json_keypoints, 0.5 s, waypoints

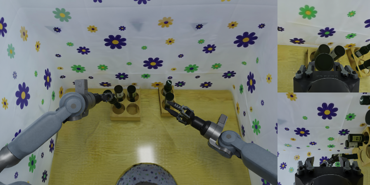R 455 -114 279, 57 82 0, 1 0 -100, 65. L 553 163 205, 55 -34 -76, -13 -94 32, 46. Camera 9 7 1182, 50 1 -87, 0 -100 -1
{"right": {"points": [386.6, -212.0, 278.9, 454.9, -113.4, 321.6, 455.4, -113.6, 236.5]}, "left": {"points": [486.8, 204.3, 296.5, 548.2, 132.2, 215.7, 557.2, 194.3, 194.3]}}

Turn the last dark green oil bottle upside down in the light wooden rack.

{"right": {"points": [386.8, -212.1, 279.1, 455.1, -113.5, 322.4, 455.6, -113.7, 236.3]}, "left": {"points": [483.7, 157.6, 258.4, 548.1, 126.2, 161.5, 551.8, 147.4, 159.4]}}
